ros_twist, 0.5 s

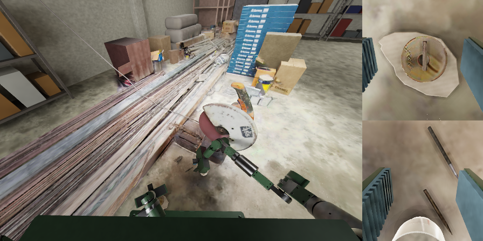R 537 -68 87, -3 37 -93, 100 4 -2, 44. L 356 188 126, 30 14 -94, 44 -90 0, 59. Base. Camera 141 -2 939, 72 3 -70, 2 -100 -3

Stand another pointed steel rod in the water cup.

right_twist: {linear: {x: -0.025, y: 0.047, z: -0.034}, angular: {x: -0.27, y: -0.12, z: 0.35}}
right_gripper: {position: 0.044}
left_twist: {linear: {x: 0.000, y: 0.000, z: 0.000}, angular: {x: 0.00, y: 0.00, z: 0.00}}
left_gripper: {position: 0.060}
cmd_vel: {linear: {x: 0.000, y: 0.000}, angular: {z: 0.000}}
